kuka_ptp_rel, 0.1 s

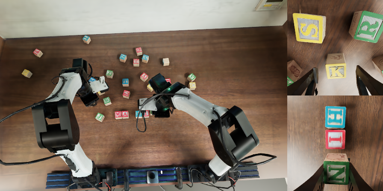R joints 33 103 65 -43 -13 -57, 275 -23 56, 0 27 -96, 100 2 1, 29. L joints 3 112 76 -54 0 63, 347 272 44, -1 0 -100, -85 -53 1, 57. Camera 22 31 908, 36 -1 -93, -4 -100 -1

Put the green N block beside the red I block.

R: PTP_REL {A1 0.08, A2 0.50, A3 -0.40, A4 0.93, A5 0.01, A6 0.05}
R: GRIP(13.9)
L: PTP_REL {A1 -0.02, A2 0.26, A3 -0.31, A4 0.58, A5 0.00, A6 -0.01}
L: GRIP(57.6)
